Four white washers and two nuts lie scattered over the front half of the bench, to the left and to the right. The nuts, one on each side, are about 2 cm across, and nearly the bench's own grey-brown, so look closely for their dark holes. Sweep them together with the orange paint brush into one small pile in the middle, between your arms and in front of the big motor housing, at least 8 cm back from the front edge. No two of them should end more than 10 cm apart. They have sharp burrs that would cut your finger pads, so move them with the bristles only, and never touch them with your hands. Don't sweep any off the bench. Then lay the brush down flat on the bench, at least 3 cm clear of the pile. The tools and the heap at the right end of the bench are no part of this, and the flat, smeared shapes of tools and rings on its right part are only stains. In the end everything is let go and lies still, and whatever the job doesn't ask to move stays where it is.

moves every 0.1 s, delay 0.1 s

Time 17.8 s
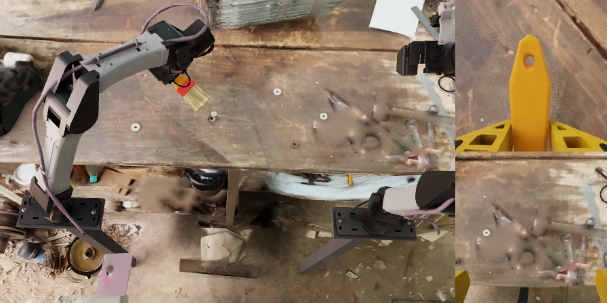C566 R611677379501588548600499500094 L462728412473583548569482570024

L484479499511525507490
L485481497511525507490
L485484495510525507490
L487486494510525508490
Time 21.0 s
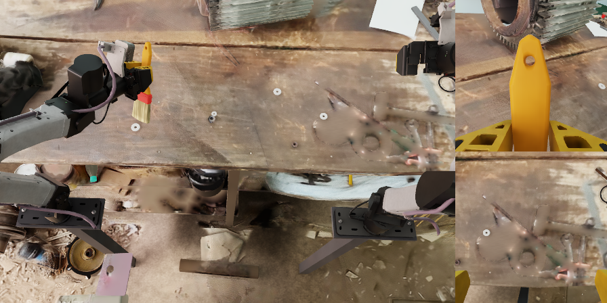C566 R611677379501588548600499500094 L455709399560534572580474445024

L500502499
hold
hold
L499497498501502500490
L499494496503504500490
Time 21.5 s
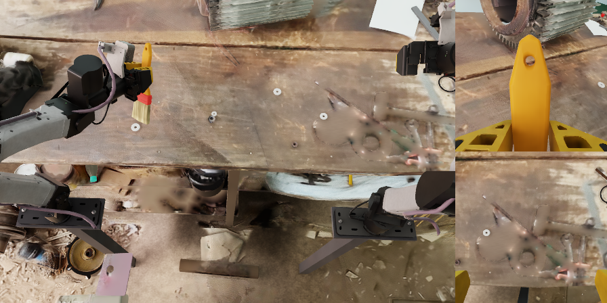C566 R611677379501588548600499500094 L455710399561534572579474445024

L499490490506511500490
L500488485508517500490
L500490480510522499490
L502493475511526499490
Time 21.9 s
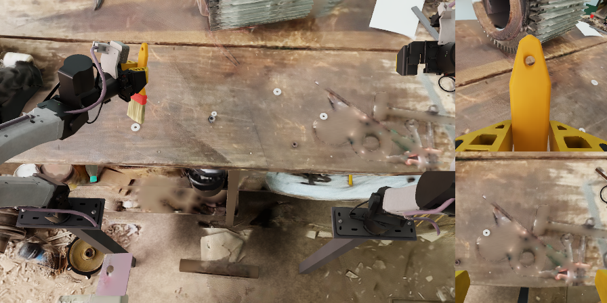C566 R611677379501588548600499500094 L452707397567529568574477437024

L503499471510528500490
L503501468511530501490
L501501466512531500490
L499502464512531500490
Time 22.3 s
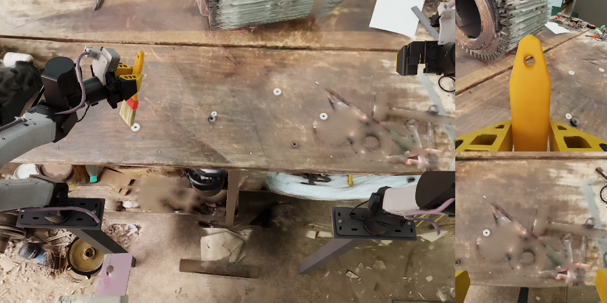C566 R611677379501588548600499500094 L449706390583521552555485418024

L498505463512531499490
L497507463512531499490
L497518467510527499490
L498526471508524499490
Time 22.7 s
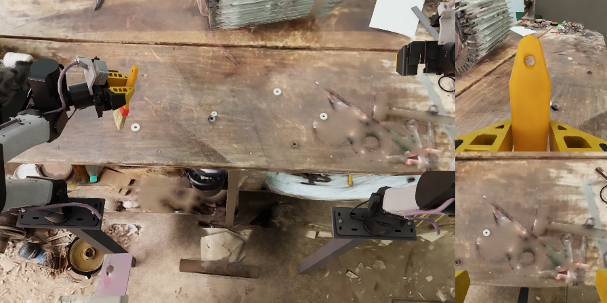C566 R611677379501588548600499500094 L447707383593515534535494406024

L502536479505517499490
L505540486505511499490
L505531491501507499490
L508528494496504500490
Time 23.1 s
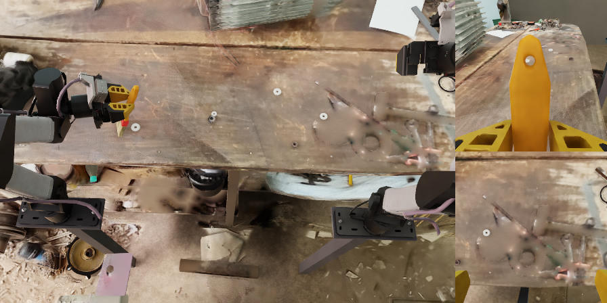C566 R611677379501588548600499500094 L446717378597512520520503402024

L512526497496503500490
L518528500494500501490
L522527504491497502490
L527525508490494503490
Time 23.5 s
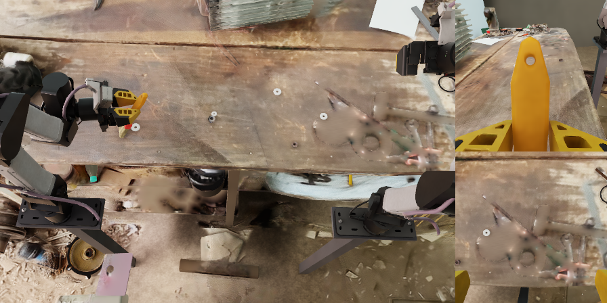C566 R611677379501588548600499500094 L451719376599508513512508401024

L531522510490494503490
L535518512490495503490
L538514514491495502490
L539510515493495502490
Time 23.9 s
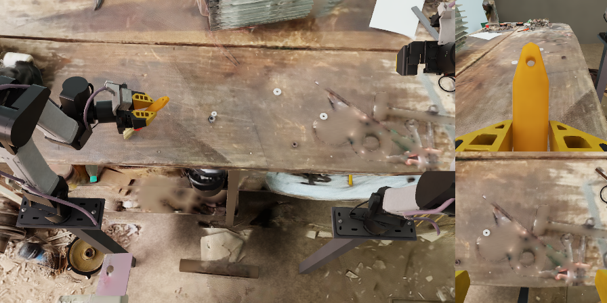C566 R611677379501588548600499500094 L461724377598511514514505401024

L540508517494495501490
L540506518496495501490
L540506519496495501490
L541505518497495501490
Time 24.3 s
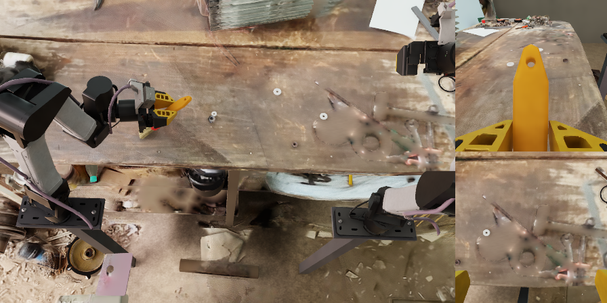C566 R611677379501588548600499500094 L474725379598512514514502401024

L541505518497496500490
L542505517497496500490
L542506517497496501490
L542506516497496501490
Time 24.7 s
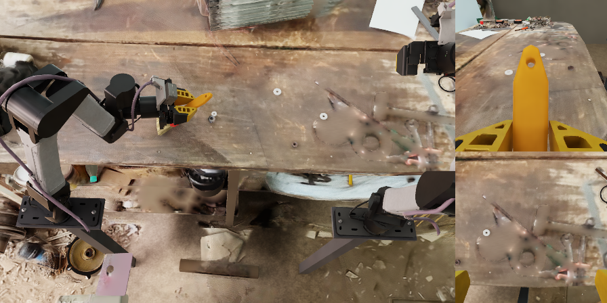C566 R611677379501588548600499500094 L487726381598512514514502401024

L542505515498496500490
L543505515498496500490
L543506514497496501490
L542506514497497501490
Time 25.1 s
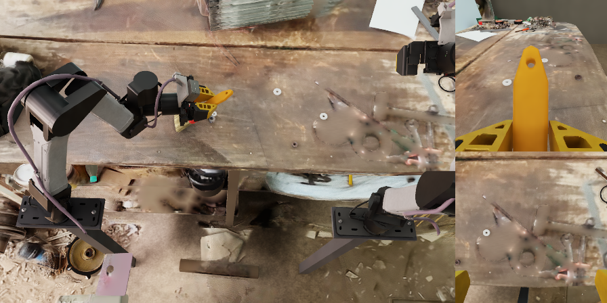C566 R611677379501588548600499500094 L500726384598513514514502401024

L540506513498497500490
L536505512498497500490
L533506510498497501490
L524497507498497501490
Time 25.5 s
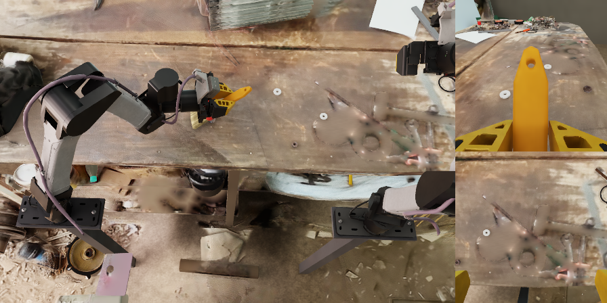C566 R611677379501588548600499500094 L511727387598513515515502401024

L517488505
L507474505499498500490
L501459504500499500490
L502458508502501504490
